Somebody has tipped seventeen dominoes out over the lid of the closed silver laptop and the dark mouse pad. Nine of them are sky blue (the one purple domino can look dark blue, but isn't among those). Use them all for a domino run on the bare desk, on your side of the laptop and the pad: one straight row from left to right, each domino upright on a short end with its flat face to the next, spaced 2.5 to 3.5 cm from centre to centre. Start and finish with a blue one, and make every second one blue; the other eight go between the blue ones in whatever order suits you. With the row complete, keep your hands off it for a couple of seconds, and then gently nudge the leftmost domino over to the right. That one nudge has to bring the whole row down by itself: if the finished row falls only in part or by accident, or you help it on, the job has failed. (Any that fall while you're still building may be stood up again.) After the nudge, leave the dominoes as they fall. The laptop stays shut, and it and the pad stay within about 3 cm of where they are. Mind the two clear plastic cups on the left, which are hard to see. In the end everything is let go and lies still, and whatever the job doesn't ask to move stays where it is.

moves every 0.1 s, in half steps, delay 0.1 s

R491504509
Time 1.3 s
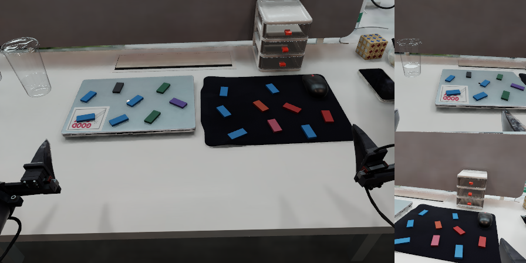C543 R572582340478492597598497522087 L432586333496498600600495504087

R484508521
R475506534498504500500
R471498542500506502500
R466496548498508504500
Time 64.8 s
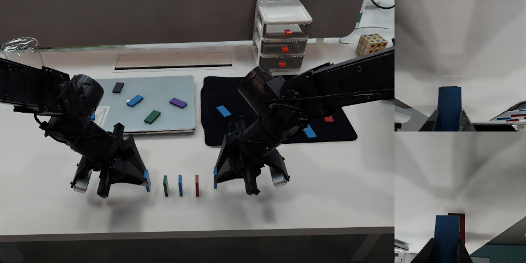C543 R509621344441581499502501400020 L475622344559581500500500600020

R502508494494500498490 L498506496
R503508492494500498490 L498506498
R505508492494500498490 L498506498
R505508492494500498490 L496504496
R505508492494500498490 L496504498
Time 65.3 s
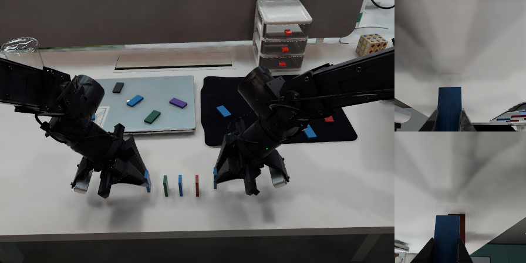C543 R509621344441581499502500400020 L475622344559581500499500600020

R505508492494500498490 L496504498
R505508492494500498490 L496504498
R504506494 L496504496
R502504498 L496504498
L498504498
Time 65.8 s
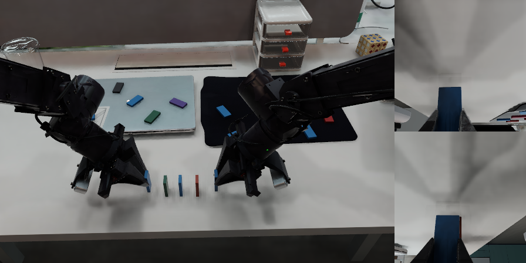C543 R509622343441581497502498400020 L475622344559581500499500600020

L498504496
L496504498
L496504498
L496504498
L498504496
L498504496
L496502498
L496502498
L498504498
L498504498
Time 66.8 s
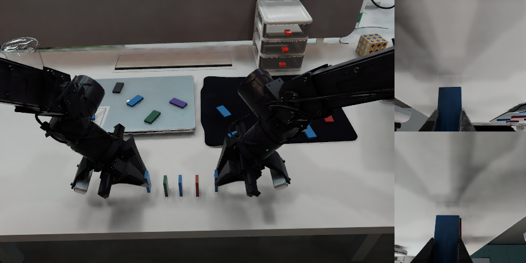C543 R509622343442581497502498400020 L475622344559581500499501600020

L496502498
R496504498 L500506498
R492508497 L502512496
R492506497 L502510498
R492508497 L500512498
R492510497 L502512498
R494510498 L502512496
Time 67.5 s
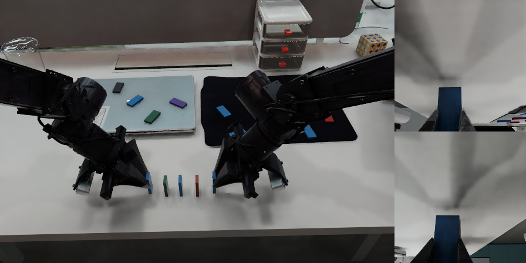C543 R507624343441581497502498400020 L476624343559581500499501600020

R496508500 L500510496
R498506500 L498508498
R498504500 L498506498
L498506498
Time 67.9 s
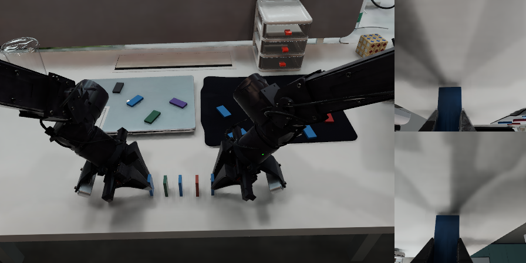C543 R507624343441581497502498400020 L477624343559581500499501600020

L498506498
L498504498
L498504498
L498504498
L498504498
L498504498
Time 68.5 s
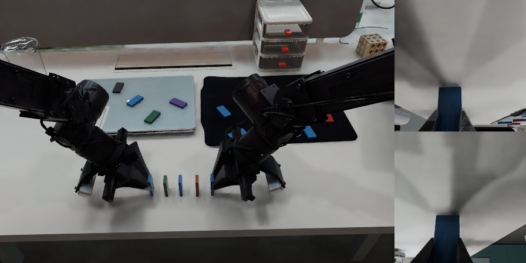C543 R507624343441581497502498400020 L477625343559581500499501600020

L498504498
hold
hold
hold
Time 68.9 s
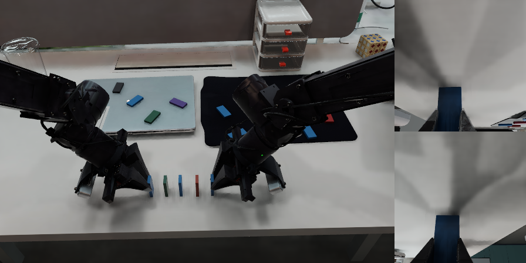C543 R507625343442581497502498400020 L476625343558581500499501600020

hold
R500500500500500500518 L500500500500500500518
R500500500500500500518 L500500500500500500518
R500500500500500500514 L500500500500500500514
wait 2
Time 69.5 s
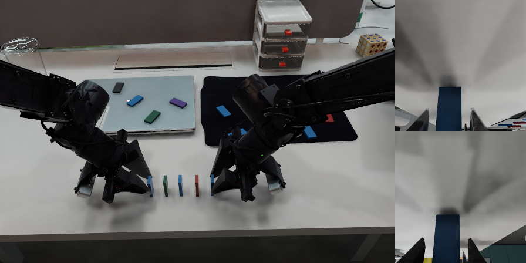C543 R507625343442581497502498400036 L476625343558581499499501600036

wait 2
R506490500 L496492502
R512482501502500498500 L490484501502502502500
R526468504507494492500 L486470505505504508500
R535460509513488487500 L481460509509508515500
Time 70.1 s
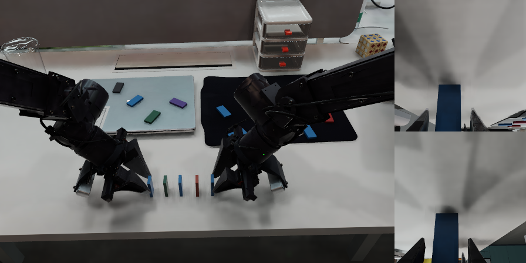C543 R509622343443582498503499400036 L475623343557582500500501600036

R547458514520482479500 L483456515512512525500
R553464516522478474500 L485458519514514531500
R559468520524474470500 L492462527513516535500
R562472523526472470500 L495464534513516535500
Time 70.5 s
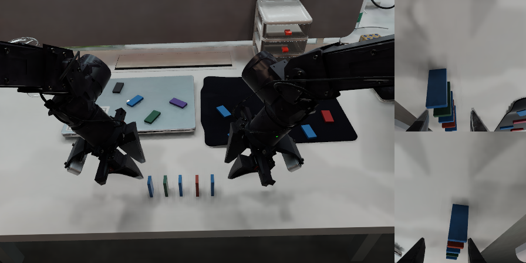C543 R518615347457590503518512402036 L473614349539592504509492599036

R566476527526472470500 L501472538513516535505
R566478531526474470500 L503478540513516537505
R566482533526474470500 L507482545515516537505
R566484533526472470500 L509486545515514537500
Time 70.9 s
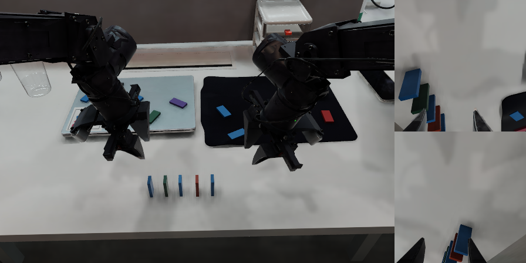C543 R528612352471595511534521408036 L475610357522597509521486597041

R565486537526472468505 L511488547515514537500
R565486539526472468505 L510490549515516537500
R565490541528472468500 L510492549515516537505
R565492541528472470500 L510494549515514539505
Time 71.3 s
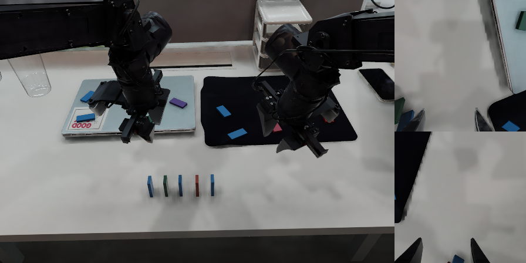C543 R540611358486596523553527419040 L479609366501598518533483593044

R563494543528474470500 L513496547515514539500
R561496545528474470500 L513496547515516539500
R561496547528472468500 L510496549515516539500
R561498549528472468500 L510496551517516539500
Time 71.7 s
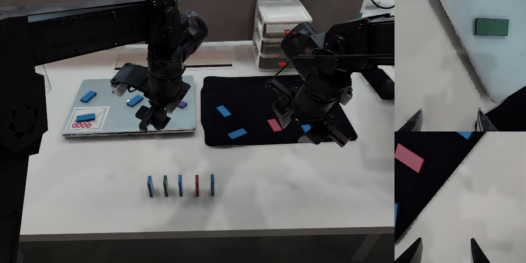C543 R551612365498593536570527434040 L483610375482594528546483587047

R560498551530474468500 L510498551517516539500
R558500550530474468500 L512498551517516539500
R556500552530474468500 L510500551517514539500
R556500552530472468500 L510500549517514539500
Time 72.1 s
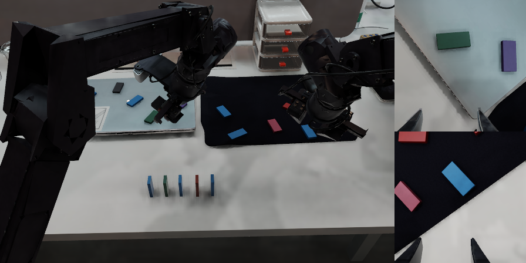C543 R563614374508585552585521452040 L488612386463584541559487580047

R554502554530472468500 L510502549517516541500
R552502554530474468500 L510504551517516541500
R546504554530476470500 L509504547515514539500
R540508549528478472500 L505504542515514535500
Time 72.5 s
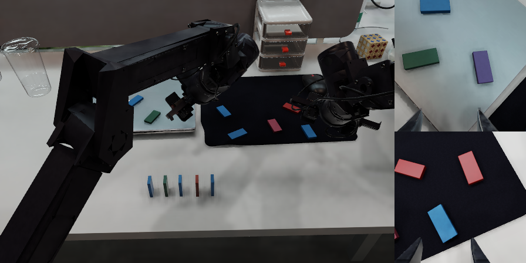C543 R572617381512575565594513468040 L491615394452572551568493573047

R526500534519484481500 L500496528510508525500
R520498530517486485500 L500494526511506519500
R518502529515488487500 L498498524511506519500
R514506523511490489500 L498498522511506517500
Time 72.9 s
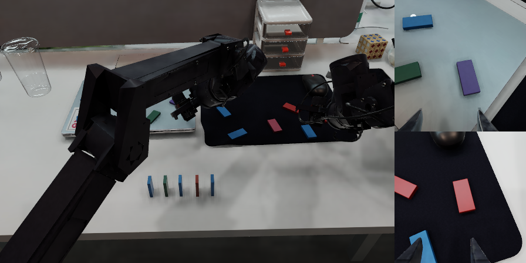C543 R576620387513567573597505478040 L491617399446562557572499569047

R512504523511492491500 L499500518509506515500
R508504521511492493500 L497498516507504515500
R509504517509492493500 L497498516507504513500
R507500515508494495500 L497496512505502510500
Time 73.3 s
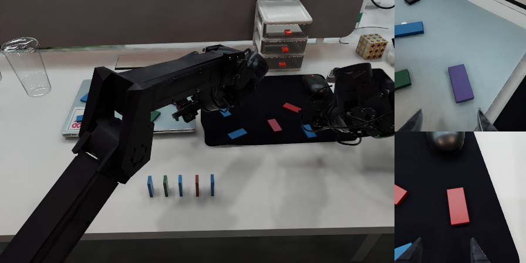C543 R578622389513563576598502482040 L491619401445558560574501567047

R505500514508496497500 L495494512505502508500
R503504514506496496500 L493494510505502508500
R503502512506496496500 L493496510505502508500
R503500510506496496500 L493488510508500507500
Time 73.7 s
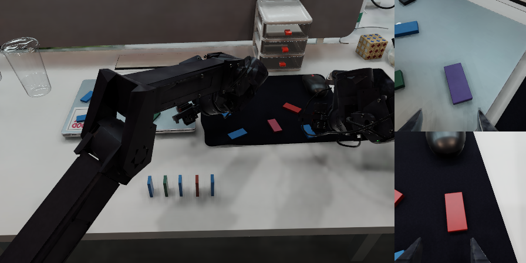C543 R579624391513561578599500484040 L491622402444556561576503565047

R503496510506498498500 L493484508508500507500
R501496508 L494484506506498504500
R502494506 L494480506506498504500
R502494504 L494480506506498502500
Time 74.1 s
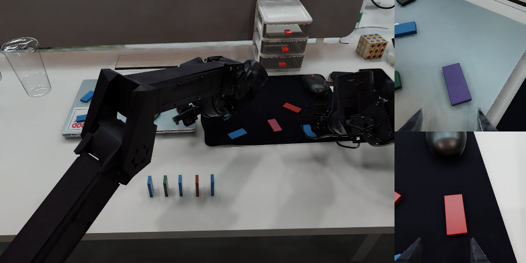C543 R579624391512560579599500485040 L491622402444554562576503565047

R502494504 L494486504
R502494504 L494486504
R502494504 L494484504
R502494504 L494484504
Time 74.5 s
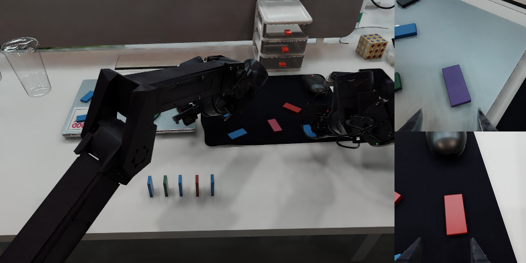C543 R579624391512560579599500485040 L491622402444555562576504565047

R500496504 L494484504
R500496502 L494482506
R500496502 L496480506
R500496502 L496480506
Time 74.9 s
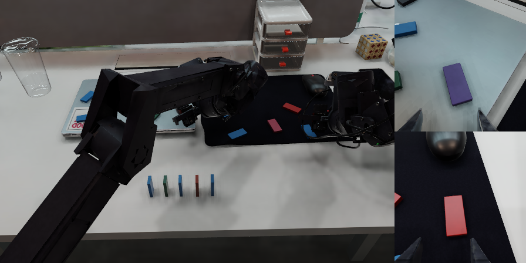C543 R579624391512560579599500485040 L491622402444555562576504565047

R500496504 L496480506
R500496504 L494482504
R500496502 L494484504
R500496502 L494484504
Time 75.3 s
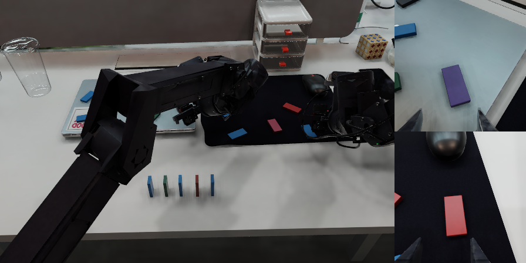C543 R579624391512560579599500485040 L491622402444555562576504565047

R500496502 L494482504
R500496502 L494482504
R500496502 L494484504
R500496502 L494484504
L494482504
L494482504
L494482504
L494482504
L494482504
L494482506
L496480506
L496480506
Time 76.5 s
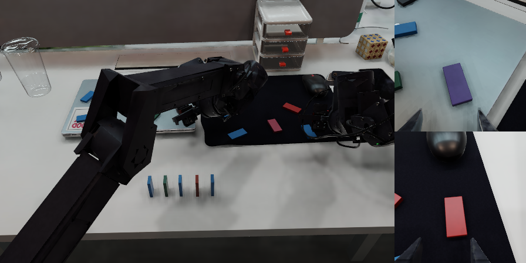C543 R579624391512560579599500485040 L491622402444555562576504565047

L494480506
L494482504
L494482504
R503510512 L489492513
R504518522 L482500523
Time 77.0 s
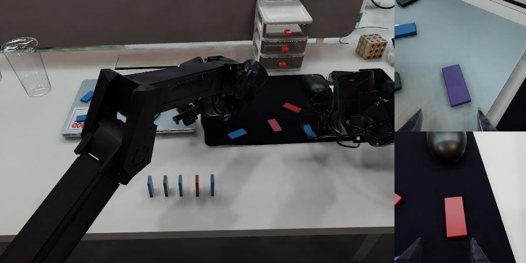C543 R579624393512559580599500485040 L491622403444554562576503565047

R506528527 L480508531
R508532527 L478514532502496504500
R506528523 L484510527
R505522518 L485508519
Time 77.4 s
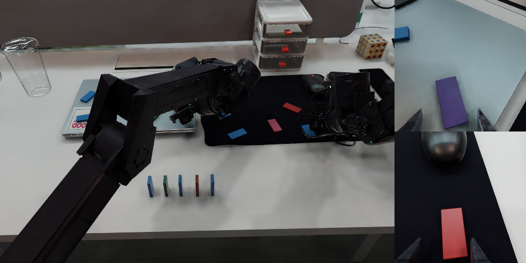C543 R580628397512559580599500485040 L488625408442553562574503567047

R501516512 L491502513
R502512506 L493502510
R500508502498500500495 L494504506500500500495
R500508500498500500495 L496502504500500500495
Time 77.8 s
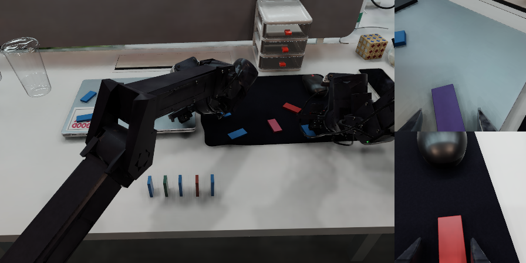C543 R580629399512559580599500485038 L487625409441552562574503567044

R502508498498502500494 L498504502500500500494
R500510496496500498494 L500504502498500498494
R500508496498500498494 L500502502498500498494
R502510496498502500494 L498504502498502498494
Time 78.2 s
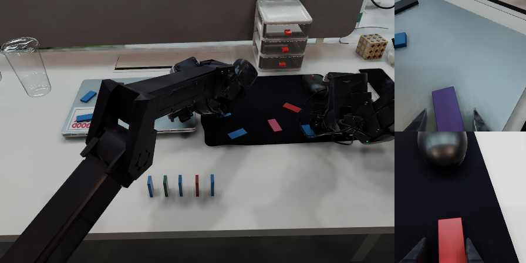C543 R580629399512559580599500485030 L487625409441552562574503567037

R502510496498502500494 L498504502498502498494
R500510496496502500494 L502504502498502498494
R502508496496502500494 L502504502498500496494
R502510496496502500494 L502504502498500496494
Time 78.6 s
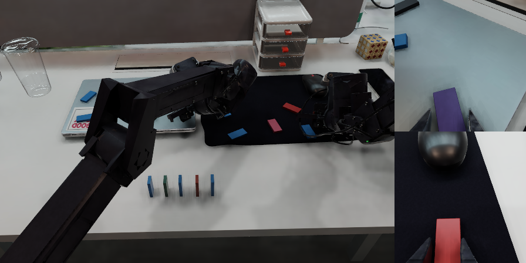C543 R580629400512559580599500485022 L487625410441551563574503567029

R502510494498502500494 L498504500498500498494
R502508496498502500494 L498504500498500500494
R502508496498502500495 L500504500498502498494
R500510496496502500495 L500504500498502498494
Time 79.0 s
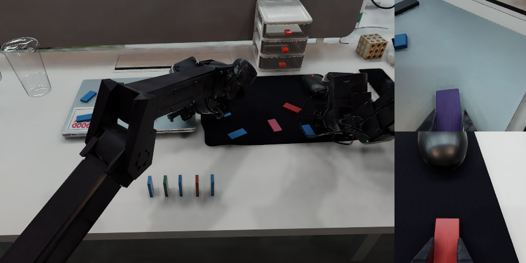C543 R580629400512559580599500485020 L486625410441551563574503567021

R502510496498502500507 L502504500496502498494
R502510496 L502504500496502498495
R500510496 L500504500496500498495
R501498492 L500494496498500498507
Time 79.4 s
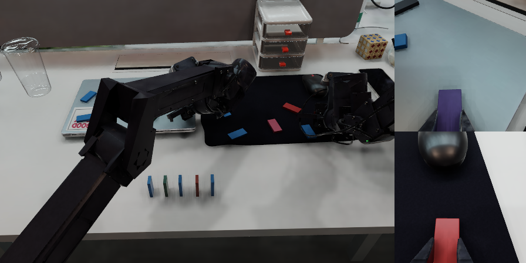C543 R580629400512559580599500485020 L486625410441552562574503567020

R499488488496502502500 L499484490496500496500
R492474479489508507500 L497470480495498490500
R486466473485512513500 L496458474493494483500
R479466462478518520500 L490448467492488477500
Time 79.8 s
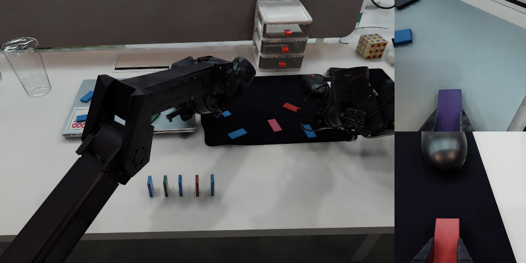C543 R579624398512562578598503483020 L486623406443557559573502568020

R475474456472524524500 L487448461490486471500
R468480447470528528500 L483452459488484467500
R466486443468528528500 L481458460489482465500
R464488441468528528500 L477468454486482467500
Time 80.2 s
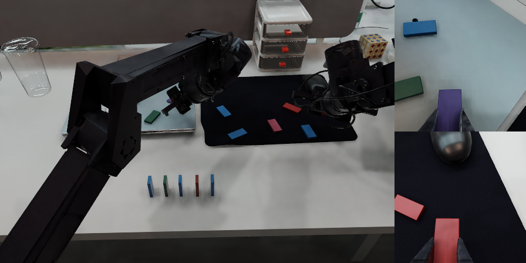C543 R572617391510574566593516468020 L485616399451572549566494575020

R462490441468528528500 L476472448486484467500
R458494439470528530500 L476474448488484467500
R454494438470528530500 L478474450491484465500
R454494440468528530500 L477478452491484465500
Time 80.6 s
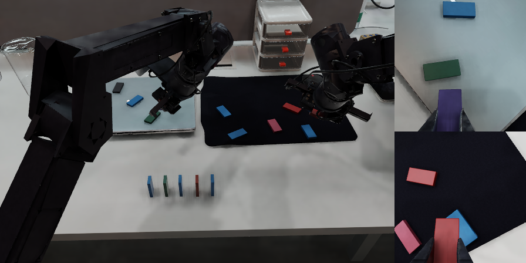C543 R562613380504587550581526448020 L480613387465587534555489583020

R454494440468528528500 L477480452491484465500
R454500440468528528500 L477484452491484465500
R452504438468528528500 L480486450489484465500
R452506440468528528500 L480488450489484465500
